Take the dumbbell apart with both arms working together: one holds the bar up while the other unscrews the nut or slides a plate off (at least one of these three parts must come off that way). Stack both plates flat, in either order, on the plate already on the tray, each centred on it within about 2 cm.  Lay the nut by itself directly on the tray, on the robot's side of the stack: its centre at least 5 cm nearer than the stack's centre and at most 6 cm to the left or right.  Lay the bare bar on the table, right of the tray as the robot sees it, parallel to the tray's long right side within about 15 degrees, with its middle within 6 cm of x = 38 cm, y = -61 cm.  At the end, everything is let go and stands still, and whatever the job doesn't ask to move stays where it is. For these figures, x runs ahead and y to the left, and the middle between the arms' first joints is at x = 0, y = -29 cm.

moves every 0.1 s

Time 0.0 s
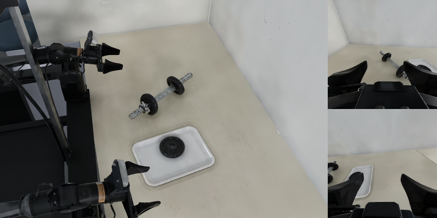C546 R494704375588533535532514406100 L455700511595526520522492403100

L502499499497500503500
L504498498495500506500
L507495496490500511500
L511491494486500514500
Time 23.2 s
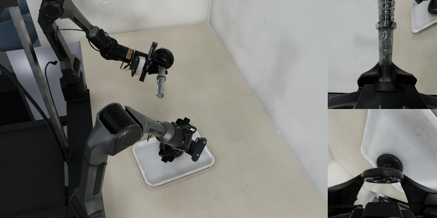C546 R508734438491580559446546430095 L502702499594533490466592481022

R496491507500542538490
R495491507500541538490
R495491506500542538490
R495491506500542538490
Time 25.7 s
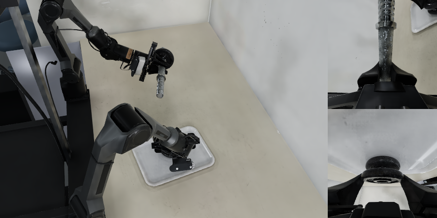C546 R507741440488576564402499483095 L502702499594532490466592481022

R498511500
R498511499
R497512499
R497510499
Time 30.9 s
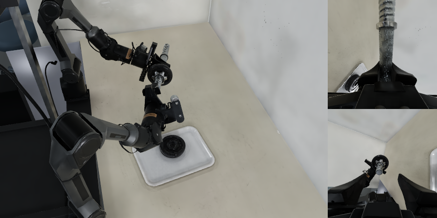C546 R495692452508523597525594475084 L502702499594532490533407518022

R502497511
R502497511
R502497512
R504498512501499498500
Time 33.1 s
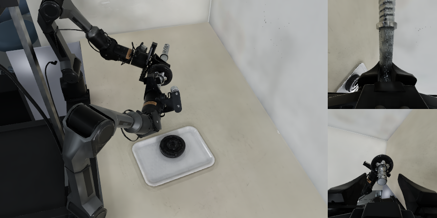C546 R493693467507522597514596477084 L502702499594532490533407518022

R502504520501503510500
R502504521501503510500
R501503517501502509500
R501502513501502507500
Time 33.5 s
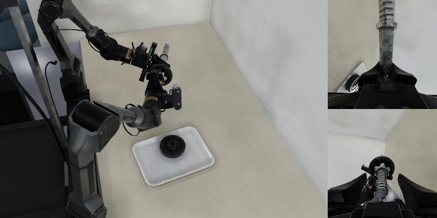C546 R494695473508523597504597477084 L502702499594532490533407518022

R501502511501501505500
R501502510501501503500
R500502509500501503500
R500501508
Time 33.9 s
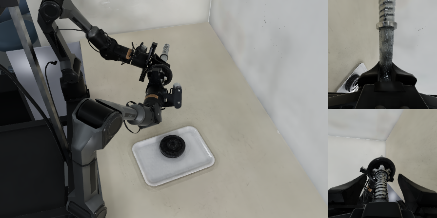C546 R494696477508523597501597477084 L502702499594532490533407518022

R500500508
R500501508
R500500505501500502460
R500500502501500502460
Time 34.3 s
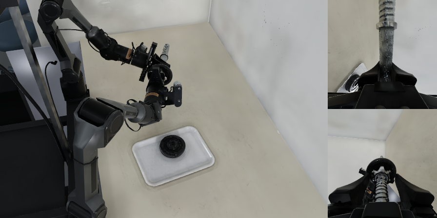C546 R495696479509523597501597477059 L502702499594532490533407518022

R499499501501500501464
R499499501501500501484
R499500500500500501489
R499500500500499501489
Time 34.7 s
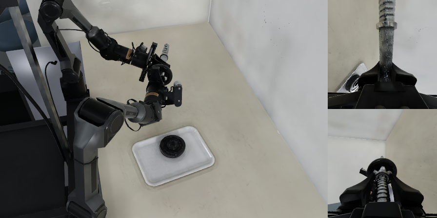C546 R495696479509523597500597477045 L502702500594532490533407518022

R499500500500499501489
R499500500498495478490
R499500500495490455490
R499500500493486437490
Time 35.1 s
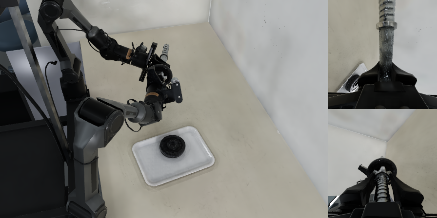C546 R495696479509523597527593476045 L502703500594532491533407518022

R499500500492485431490
R499500500492485429490
R499500500492485428490 L500499498
R499500499492484428490 L500499498
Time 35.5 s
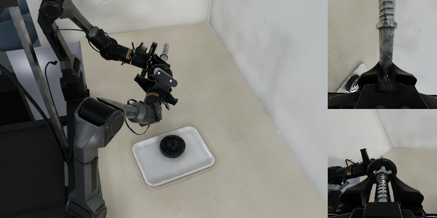C546 R495696479509523597588544482045 L502703500594532491534408518022

R499500499492485429490 L500499498
R498500500492484429490 L500499498
R498501500491484429490 L500499498
R498500500491484429490 L500499498
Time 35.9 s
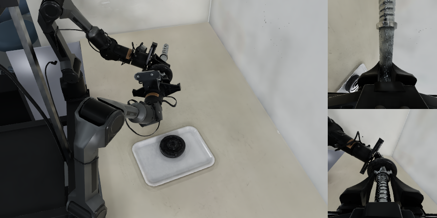C546 R494696479509523597595468499045 L502703500594533491534408518022

R498500500492484428490 L500499498
R499500500492485428490 L500499498
R499500500492485428490 L500498498
R499501500491485429490 L500498497
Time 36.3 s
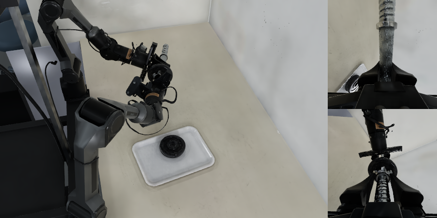C546 R494696479509522597550415515045 L502703500594533491534408519022

R499501500491485429490 L500499498
R499501500491485429490 L500499497
R499500500491485429490 L500499498
R499501500491485429490 L500499498
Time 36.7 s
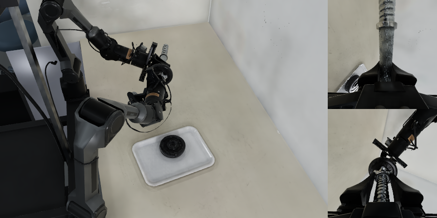C546 R494696479509522597463410524044 L502703500594532492533408519022

R499501501491485429490 L500498497
R499501501496495475540 L500499497
R499501501501504520540 L500499498
R499500501506511555528
